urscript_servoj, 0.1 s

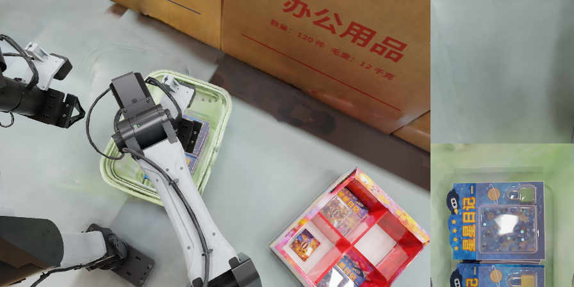R joints 57 128 130 -71 18 44, 325 195 194, 45 12 -88, 16 -99 -5, 82. L joints 51 89 91 -78 13 39, 229 422 237, 32 5 -94, 18 -98 1, 82. Camera 147 -5 783, 30 16 -94, 48 -87 0
servoj([0.9865, 2.2290, 2.2749, -1.2424, 0.3141, 0.7714]) # right
rq_move(43) # right
servoj([0.8873, 1.5503, 1.5909, -1.3614, 0.2215, 0.6769]) # left
rq_move(43) # left

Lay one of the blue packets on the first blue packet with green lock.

servoj([0.9886, 2.2304, 2.2642, -1.2191, 0.3061, 0.7671]) # right
rq_move(41) # right
rq_move(40) # left
